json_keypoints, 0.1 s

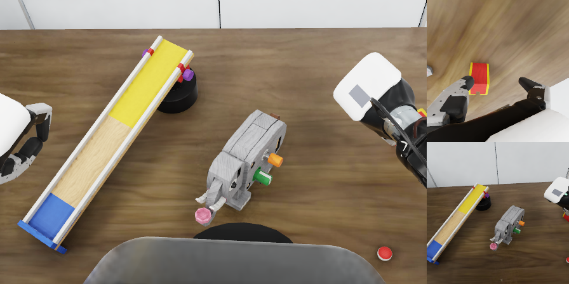R 499 -213 104, 30 -27 -91, 80 60 9, 71, tips -5 93 187, -5 183 182, -14 122 115, -33 124 111, -52 127 109. L 374 254 258, 41 -24 -88, 75 -45 48, 0, tips 8 140 168, 7 154 171, 17 123 114, 36 124 110, 55 127 108. Camera -5 -6 864, 52 5 -85, 0 -100 -6
{"right": {"points": [463.1, -179.9, 213.9, 463.2, -239.9, 100.4, 535.8, -185.1, 108.2], "thumb": [-5.4, 92.6, 187.3], "index": [-4.6, 182.7, 181.5], "middle": [-14.1, 122.2, 114.7], "ring": [-33.3, 124.1, 111.3], "little": [-52.2, 127.4, 108.8]}, "left": {"points": [324.8, 282.9, 363.8, 381.3, 249.2, 263.0, 366.2, 258.2, 253.5], "thumb": [8.3, 139.6, 168.3], "index": [6.8, 154.4, 171.4], "middle": [17.2, 123.4, 114.3], "ring": [35.6, 123.9, 110.3], "little": [54.9, 127.1, 107.5]}}

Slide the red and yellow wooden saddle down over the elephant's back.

{"right": {"points": [466.9, -193.4, 210.1, 461.8, -258.9, 100.2, 537.1, -210.8, 104.4], "thumb": [-5.4, 92.4, 187.3], "index": [-4.6, 182.9, 181.5]}, "left": {"points": [324.8, 283.0, 363.8, 381.3, 249.1, 263.0, 366.2, 258.1, 253.5], "thumb": [8.4, 138.8, 169.0], "index": [6.7, 153.6, 170.9], "middle": [17.1, 123.4, 114.3]}}
